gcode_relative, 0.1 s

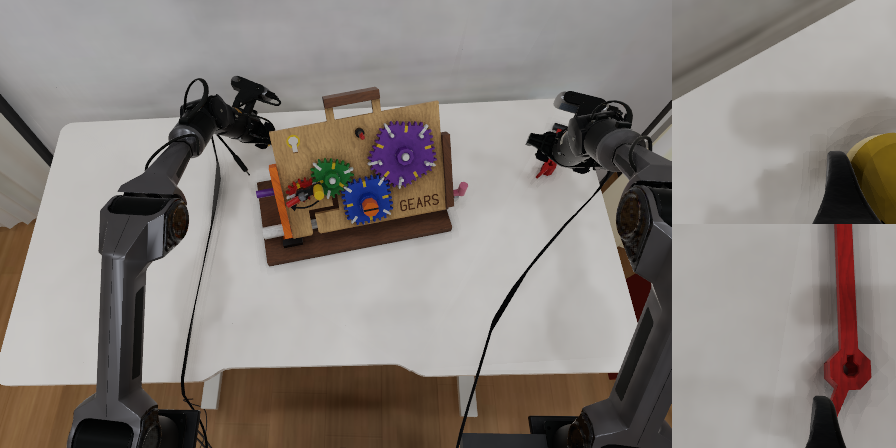R 513 -389 82, 38 -16 -91, -39 -92 0, 42. L 612 212 44, 44 -23 -87, -47 -88 -1, 40. Camera 14 -10 873, 41 6 -91, 2 -100 -6

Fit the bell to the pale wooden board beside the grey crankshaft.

T1 G91 G1 X0.0 Y0.0 Z0.0 A0.0 B0.0 C0.0 S41.8
T2 G91 G1 X-0.4 Y-0.1 Z11.3 A0.0 B-0.1 C0.0 S0.0
